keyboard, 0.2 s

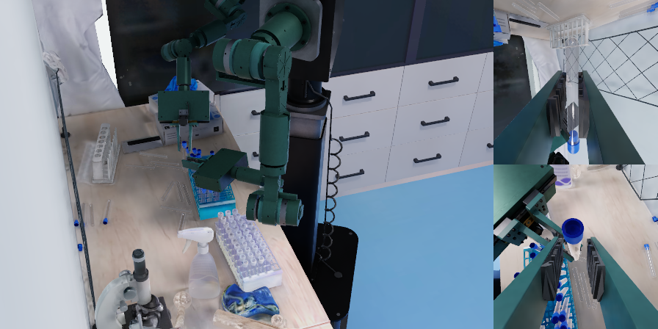R -183 1123 1558, 2 76 -65, -100 0 -3, 23. L -174 1167 1542, -84 17 51, -52 0 -85, 11. Base. Head 12 65. Camera 1352, 0 61 80, 100 0 0

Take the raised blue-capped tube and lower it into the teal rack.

R> d1 f1 s2 x1 L> x11
